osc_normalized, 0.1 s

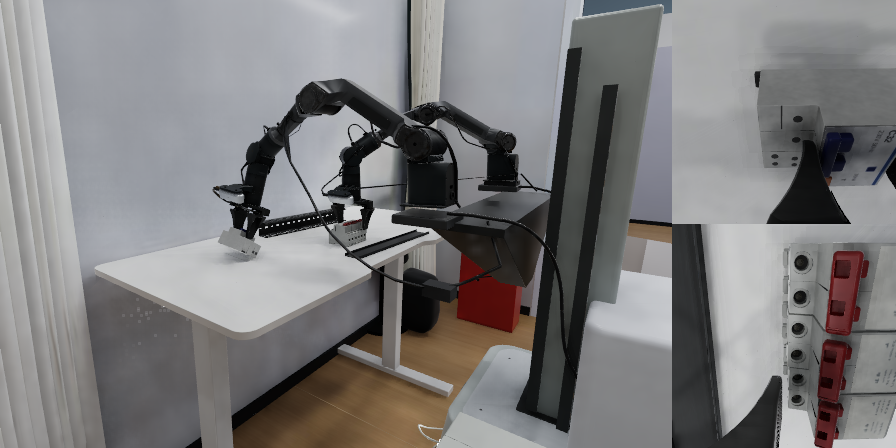R 350 32 56, 0 -7 -100, 100 -2 0, 89. L 504 351 68, 11 25 -96, 99 -3 11, 47. Camera -316 1052 314, 57 -79 -21, -81 -58 0

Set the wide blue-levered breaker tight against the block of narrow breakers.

[0.000, -0.002, 0.034, 0.000, 0.000, 0.000, -0.82, -0.060, -0.067, 0.002, -0.052, 0.014, -0.006, 0.94]
